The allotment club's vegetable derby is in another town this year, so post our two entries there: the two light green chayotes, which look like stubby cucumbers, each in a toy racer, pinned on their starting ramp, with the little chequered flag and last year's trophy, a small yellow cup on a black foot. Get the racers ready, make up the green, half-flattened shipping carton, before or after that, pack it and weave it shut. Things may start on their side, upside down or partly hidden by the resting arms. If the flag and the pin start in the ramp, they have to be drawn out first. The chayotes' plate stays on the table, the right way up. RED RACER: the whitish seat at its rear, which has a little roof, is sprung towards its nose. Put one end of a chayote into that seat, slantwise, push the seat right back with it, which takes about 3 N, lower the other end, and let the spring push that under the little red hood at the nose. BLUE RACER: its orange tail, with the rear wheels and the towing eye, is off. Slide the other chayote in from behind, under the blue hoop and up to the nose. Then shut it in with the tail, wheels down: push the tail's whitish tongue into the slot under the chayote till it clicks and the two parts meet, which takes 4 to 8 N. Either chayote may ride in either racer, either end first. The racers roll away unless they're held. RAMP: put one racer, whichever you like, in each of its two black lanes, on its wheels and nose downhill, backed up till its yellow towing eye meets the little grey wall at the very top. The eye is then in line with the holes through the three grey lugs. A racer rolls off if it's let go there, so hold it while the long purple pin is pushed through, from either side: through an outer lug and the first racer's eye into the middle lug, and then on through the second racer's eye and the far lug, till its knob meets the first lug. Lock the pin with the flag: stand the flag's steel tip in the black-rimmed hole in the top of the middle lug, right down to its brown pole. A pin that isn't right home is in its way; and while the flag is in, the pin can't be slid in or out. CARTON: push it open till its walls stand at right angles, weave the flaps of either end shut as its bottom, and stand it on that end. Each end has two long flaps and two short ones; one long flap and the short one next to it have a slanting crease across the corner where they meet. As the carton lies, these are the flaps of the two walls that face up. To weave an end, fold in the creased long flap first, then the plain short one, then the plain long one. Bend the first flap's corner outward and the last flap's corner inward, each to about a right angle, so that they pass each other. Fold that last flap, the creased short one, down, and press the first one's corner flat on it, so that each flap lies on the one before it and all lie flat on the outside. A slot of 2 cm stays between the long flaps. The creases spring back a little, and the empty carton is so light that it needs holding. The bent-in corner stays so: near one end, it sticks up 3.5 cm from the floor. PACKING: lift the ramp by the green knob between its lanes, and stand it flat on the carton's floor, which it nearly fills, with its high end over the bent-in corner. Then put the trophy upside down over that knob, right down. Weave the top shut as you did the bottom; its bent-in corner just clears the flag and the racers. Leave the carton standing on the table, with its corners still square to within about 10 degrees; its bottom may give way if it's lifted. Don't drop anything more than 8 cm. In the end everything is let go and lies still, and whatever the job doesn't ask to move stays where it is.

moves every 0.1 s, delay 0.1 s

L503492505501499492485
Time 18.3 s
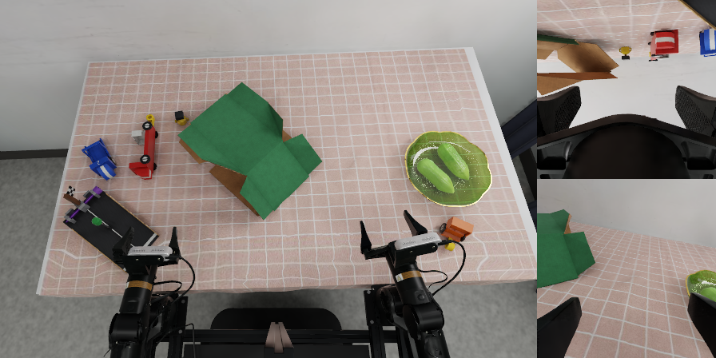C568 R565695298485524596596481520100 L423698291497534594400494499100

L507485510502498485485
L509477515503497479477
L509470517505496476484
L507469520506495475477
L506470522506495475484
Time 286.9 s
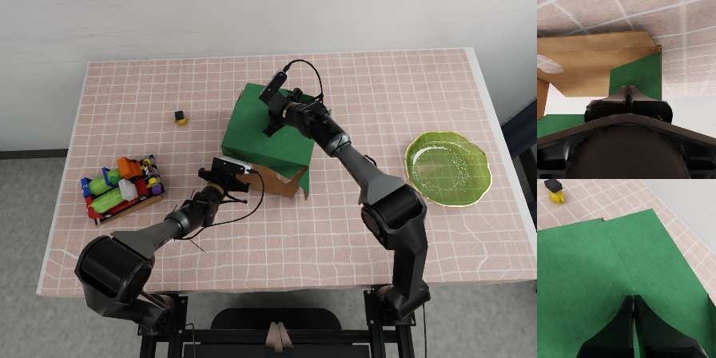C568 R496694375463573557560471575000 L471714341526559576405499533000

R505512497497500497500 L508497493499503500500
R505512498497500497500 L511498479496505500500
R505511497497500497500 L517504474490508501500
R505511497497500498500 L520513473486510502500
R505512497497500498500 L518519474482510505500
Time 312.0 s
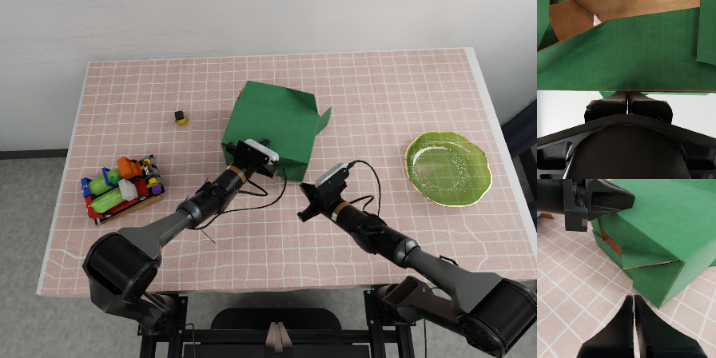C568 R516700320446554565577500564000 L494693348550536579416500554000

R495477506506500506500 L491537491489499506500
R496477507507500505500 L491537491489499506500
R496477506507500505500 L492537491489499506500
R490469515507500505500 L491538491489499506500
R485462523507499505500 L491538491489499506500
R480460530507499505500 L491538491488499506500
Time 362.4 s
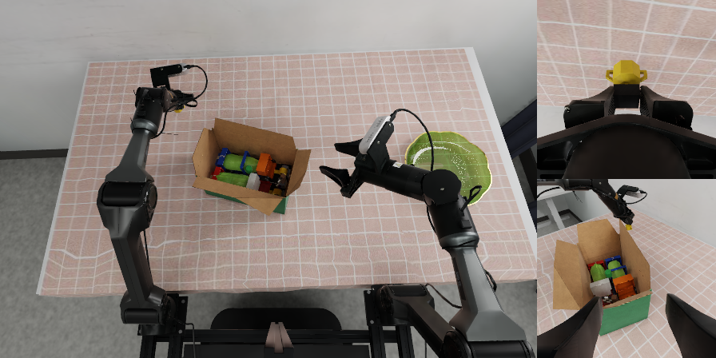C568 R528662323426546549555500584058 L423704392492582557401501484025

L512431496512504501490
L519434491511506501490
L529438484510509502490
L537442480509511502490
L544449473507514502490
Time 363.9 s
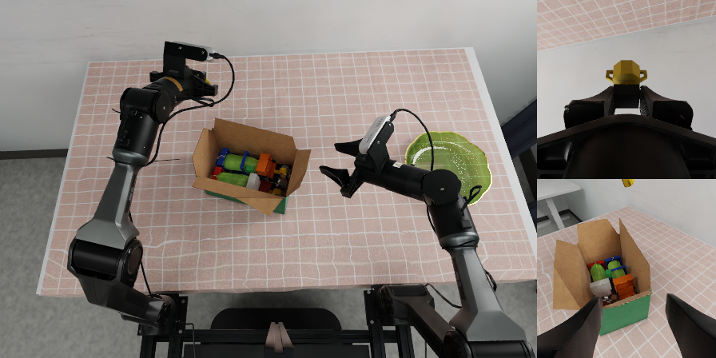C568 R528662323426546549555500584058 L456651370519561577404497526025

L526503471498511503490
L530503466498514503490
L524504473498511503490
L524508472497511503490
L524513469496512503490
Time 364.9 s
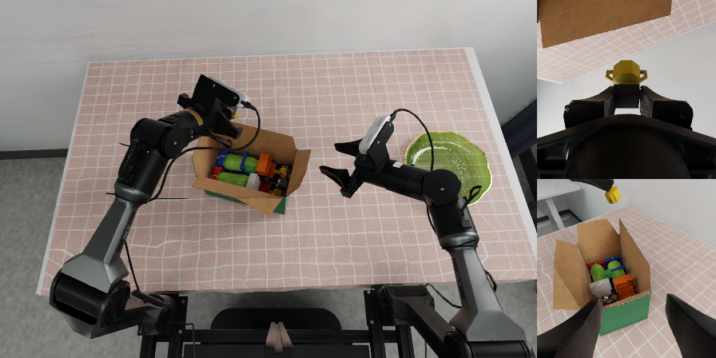C568 R528662323426546549555500584058 L475653347538564567417492555025

L517528476493510504490
L513532480491508504490
L511539483489507505490
L511546482488507506490
L509539486490505505490
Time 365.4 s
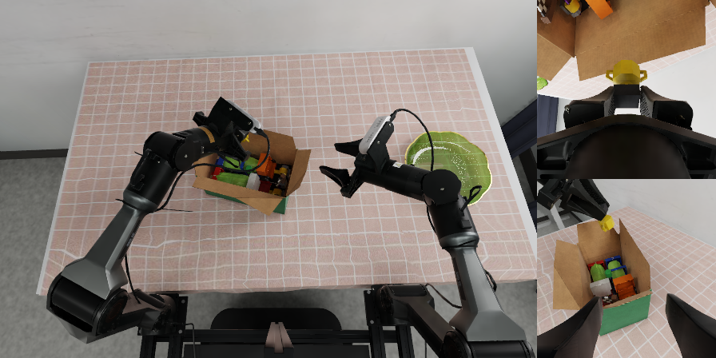C568 R528662323426546549555500584058 L480663339541572556425492566025

L505543490488503505490
L503544494488502505490
L502544495488501505490
L501541495489501505490
L501533495491501504490
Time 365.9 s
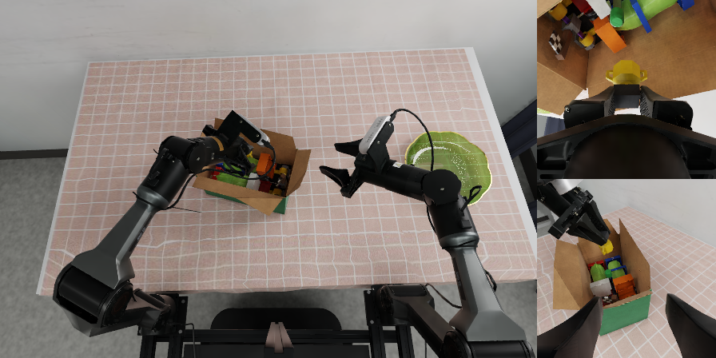C568 R528662323426546549555500584058 L482676336539580546427495569025

L501528495492501504490
L500525495493501503490
L500523495493501503490
L500522495493501503490
L500521495493500503490
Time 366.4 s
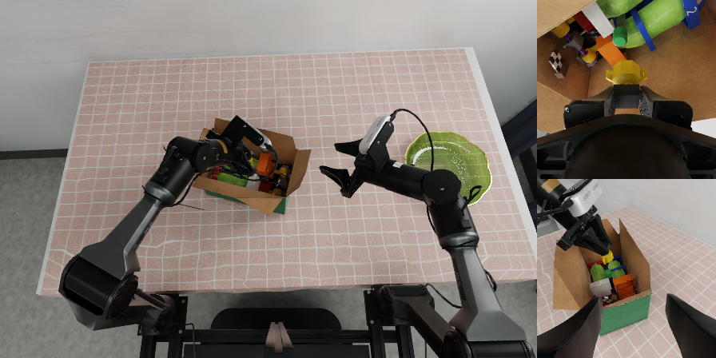C568 R528662323426546549555500583058 L482683336537583542428497569025

L499521495493500503490
L499521494493501503490
L499520494494501503490
L499517494495501502490
L499514494495500502490
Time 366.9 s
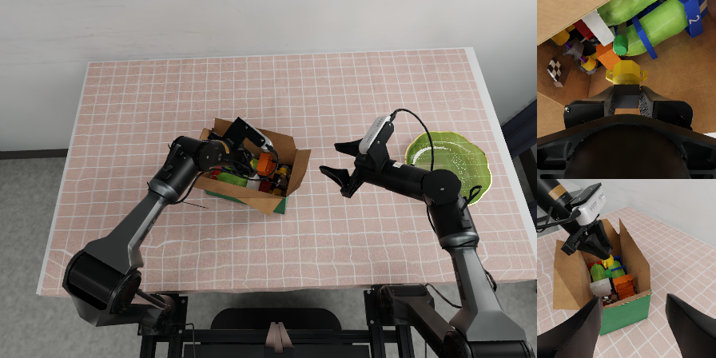C568 R528662323426546549555500583058 L482686336535585539428498569025

L500512495496500502490
L500511496496500502490
L500511496496500502490
L499511496496500502490
L499511496496500502490
L499511496496501502490
L499511496496500502490
L499511496497500502490
L499511496497501502490
L499511496496501502490
L499510496497500502490
L499510496497500501490
L499510496497500501490
L500510497497501502490
L500509497497501501490
L500508497497500501490
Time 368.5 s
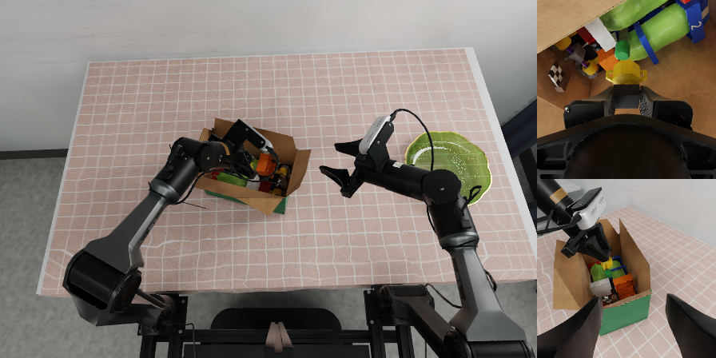C568 R528662323426546549555500583058 L482688335535586538428499569025

L500508497497500501490
L499508497497500501490
L499508498497500501490
L500508498497500501490
L500508497497500501490
L500508497497500501490
L499508498497500501490
L500511498497500501490
L500513497497500501490
L500515498497500501490
L500517498497500501490
L501517498
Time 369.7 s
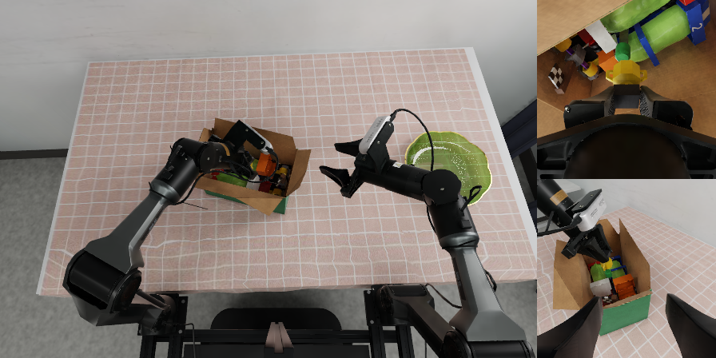C568 R528662323426546549555500583058 L482688335535586538428499569025

L501517498
L501518498
L501520498
L501521498
L501521498
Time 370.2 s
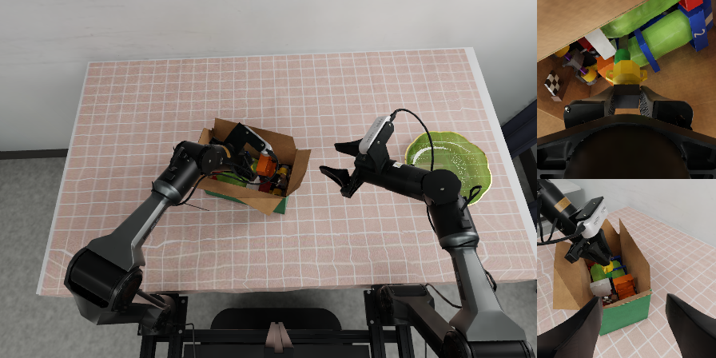C568 R528662323426546549555500583058 L482692335535586538428499569025

L501521498
L501521497
L500520497497501502490
L500520497497501502490
L500519497498501502490
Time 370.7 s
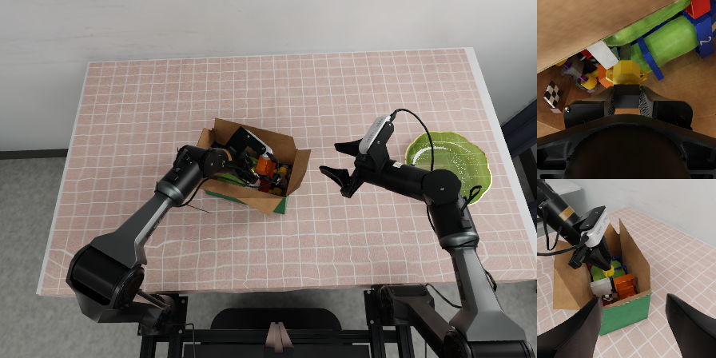C568 R528662323426546549555500583058 L482696335535586537428499569025

L500518497
L500515498
L500513498497500501490
L500511497497500501490
L500511497497500501490
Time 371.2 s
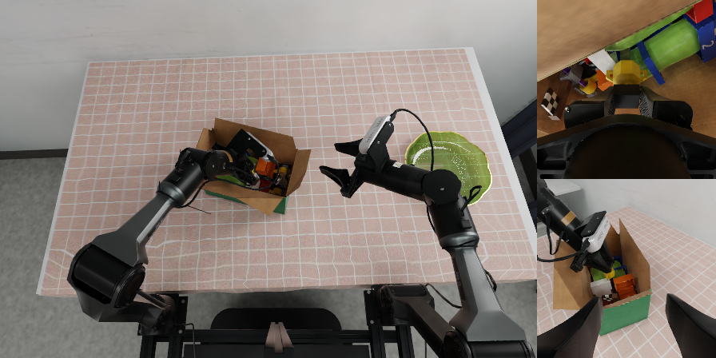C568 R528662323426546549555500583058 L482698335535586538428499570025

L499511498497500501490
L499511498497500501490
L499511497497500501490
L500511497497500501490
L499511497497500501490
L499511498497500501490
L499511498497500501490
L499511497497500501490
L499511497497500501490
L499511497497500501490
L499511497497500501490
L499511497497500501490
L499511497497499501490
L499511498497499501490
R497505499502494495500 L498506498497500501514
R494510498504488490500 L497502498497500501506
R492514498505483486506 L497503497497500501518
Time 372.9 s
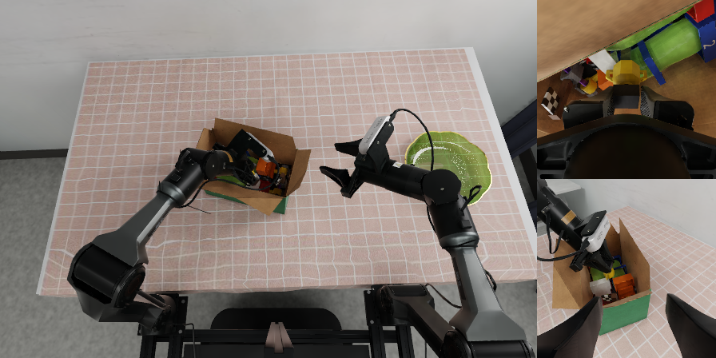C568 R528663323426547548554498584058 L482698335535586537428499570029

R490516497505481484506 L498501497498500501512
R489516496505480484505 L499500498499500501508
R490516496505480484500
R490516497505480485500 L496486495
R491516497505481485500 L492471492
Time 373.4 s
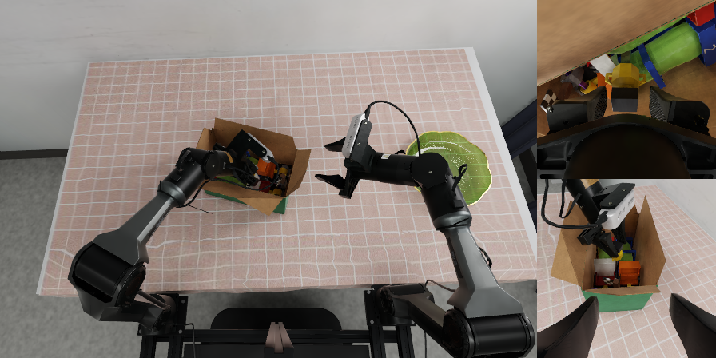C568 R525668322427560534530483594065 L482699334535587536428500570045

R493512497504486489500 L493471493
R494511497503487490500 L489465490501498501500
R494511498503486490500 L486463487501496501500
R494511498503486490500 L485465486501495501500
R492514498504485489500 L481469481502490500500
